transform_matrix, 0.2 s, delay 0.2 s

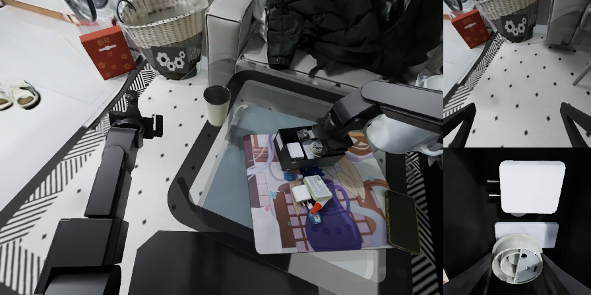R 530 -292 46, -2 -2 -100, 99 17 -2, 53. L 611 279 72, 83 11 -54, 3 -99 -15, 99. Base. Camera 216 23 581, 50 0 -87, 2 -100 2
right matrix: -0.170 0.985 -0.018 0.530 0.985 0.170 -0.019 -0.292 -0.016 -0.020 -1.000 0.046; gripper: 0.053
left matrix: 0.550 0.029 0.835 0.611 -0.110 -0.988 0.106 0.279 0.828 -0.150 -0.540 0.072; gripper: 0.099
base: 0.000 0.000 0.000

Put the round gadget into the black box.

right matrix: -0.169 0.986 -0.012 0.533 0.986 0.168 -0.018 -0.293 -0.015 -0.015 -1.000 0.035; gripper: 0.037
